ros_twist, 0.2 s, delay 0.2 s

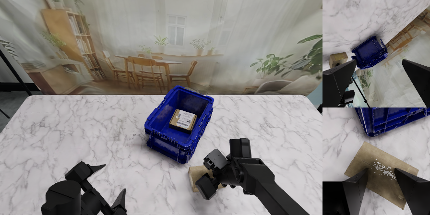R 367 -183 56, 39 31 -87, 62 -79 0, 50. L 288 133 191, 81 -28 -51, 55 65 52, 86. Camera 87 -10 707, 69 1 -73, 2 -100 0

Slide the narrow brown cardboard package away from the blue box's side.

right_twist: {linear: {x: -0.034, y: 0.045, z: -0.003}, angular: {x: 0.00, y: 0.00, z: 0.00}}
right_gripper: {position: 0.050}
left_twist: {linear: {x: 0.001, y: -0.046, z: -0.007}, angular: {x: 0.04, y: 0.14, z: -0.14}}
left_gripper: {position: 0.086}
